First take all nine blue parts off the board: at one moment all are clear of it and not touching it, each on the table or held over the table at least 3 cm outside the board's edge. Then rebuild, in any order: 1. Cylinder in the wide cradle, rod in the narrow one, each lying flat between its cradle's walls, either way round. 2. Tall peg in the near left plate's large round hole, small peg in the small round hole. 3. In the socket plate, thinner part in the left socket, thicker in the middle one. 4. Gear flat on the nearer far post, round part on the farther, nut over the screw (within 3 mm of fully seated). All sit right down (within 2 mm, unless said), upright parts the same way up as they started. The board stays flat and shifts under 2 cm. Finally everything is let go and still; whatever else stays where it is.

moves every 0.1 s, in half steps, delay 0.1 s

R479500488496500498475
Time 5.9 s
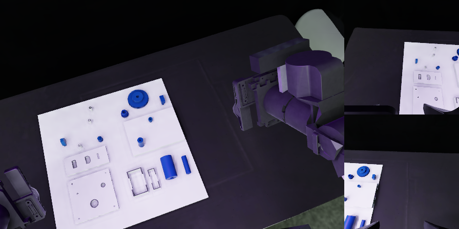C565 R541636317469564570592502539074 L426640270470568567591499541074

R455502477493502497475
R426508459485504495488
R415522450475508493509
R411546441463514485500
R409562434454518481500
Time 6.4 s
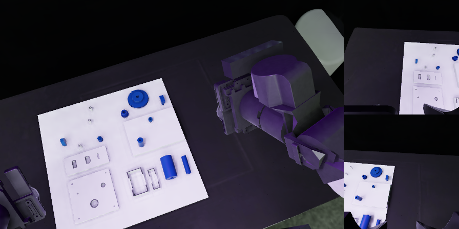C565 R526633312466566567590504542048 L426640270470568567591499541074

R414578429449520476500
R425586430447522476500
R440602435448522474500
R447610438450522475500
R462626445452520475500
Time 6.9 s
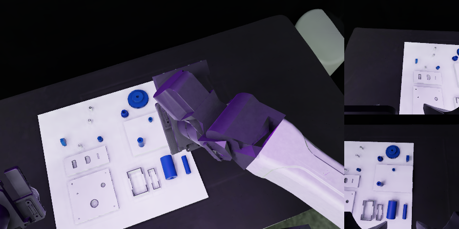C565 R504645301476585548593506536048 L426640270470568567591499541074

R466634449453516478500
R479628459460514481500
R487620467465510486500
R495598473474506490500
R497586479479504493500
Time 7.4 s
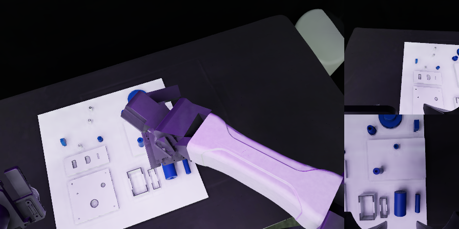C565 R498667295489595529596503527048 L426640270470568567591499541074

R500570485485504495500
R501560487489502495500
R503548488489502495500
R505538489492500494500
R507534490492500494500
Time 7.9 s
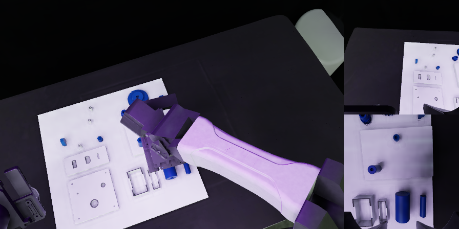C565 R497674294490596524596503526048 L426640270470568567591499541074

R508530488492500494500
R510530487492500494500
R511530485491500491500
R510528487493500492500
R509518491494500495500
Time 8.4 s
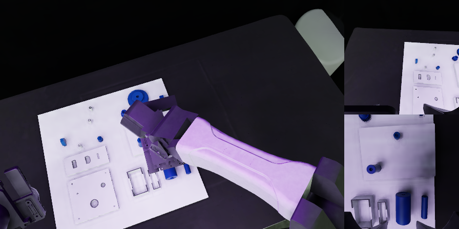C565 R497676294491597523596503526048 L426640270470568567591499541074

R507508494
hold
hold
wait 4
R499498511
R497500525
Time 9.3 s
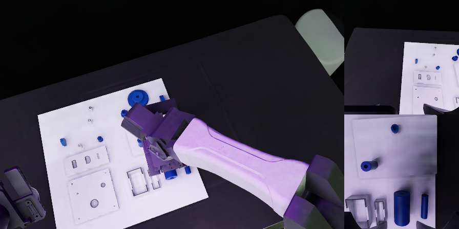C565 R497678293493598521597502526048 L426640270470568567591499541074

R495502526
R493502525
R494498517
R492496512505498504500
R492508512505498504500
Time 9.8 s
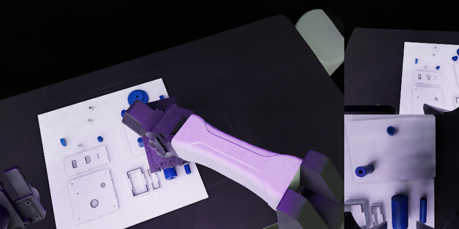C565 R498680294494598519597501525048 L426640270470568567591499541074

R492516512505498504500
R492524512
R495524511
R495524511
R495524511
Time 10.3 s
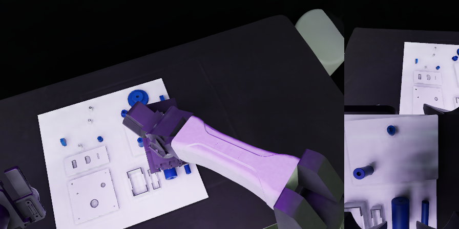C565 R497682295493598520597502525048 L426640270470568567591499541074

R496526509
R495524511
R496518509
R496512509
R496506509
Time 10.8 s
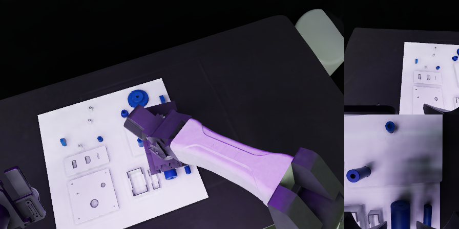C565 R497686295493598520597502525048 L426640270470568567591499541074

R496506509
R496506509
R498506508
R500504504
R501502503
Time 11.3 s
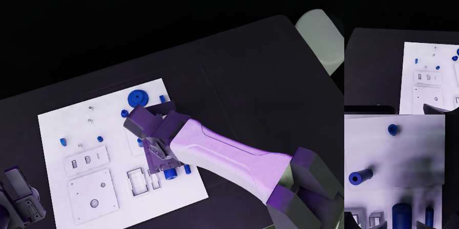C565 R497686296492597521597502526048 L426640270470568567591499541074

hold
hold
R502500501500500500460
R502500501500500500460
R500500500500500500466
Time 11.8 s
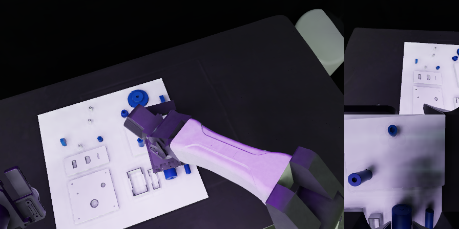C565 R496686296492597521596503526032 L426640270470568567591499541074

R503500499499500497472
R503500499499500497472
R503500499499500497472
R503470499500500500490
R502440501
R509422504503500503490
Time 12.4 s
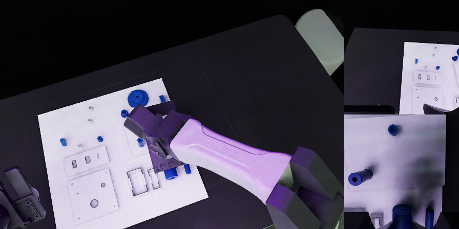C565 R497686295492598520596502526029 L426640270470568567591499541074

R512408512507498508490
R555420523507498508490
R591426536506496505490
R623450548505494504490
R642480550503490499490
